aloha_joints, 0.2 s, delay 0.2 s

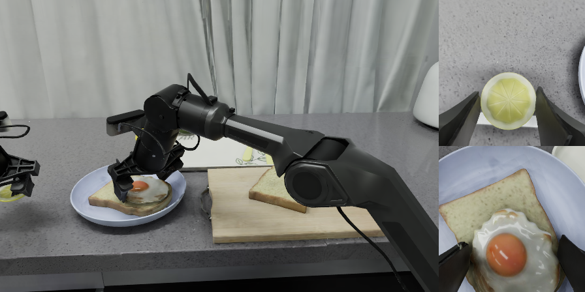R joints 52 135 -136 -7 65 16, 374 153 42, 37 31 -88, 62 -79 -2, 87. L joints 24 81 -59 -23 42 35, 340 379 62, 53 -1 -85, -1 -100 0, 57. Camera -273 59 426, 90 -8 -43, -9 -100 0
[0.416, 1.417, -1.025, -0.408, 0.742, 0.616, 0.57, 0.910, 2.354, -2.367, -0.123, 1.128, 0.284, 0.88]

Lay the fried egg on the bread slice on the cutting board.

[0.416, 1.417, -1.025, -0.408, 0.742, 0.616, 0.56, 0.804, 2.101, -2.080, 0.000, 1.060, 0.048, 0.84]
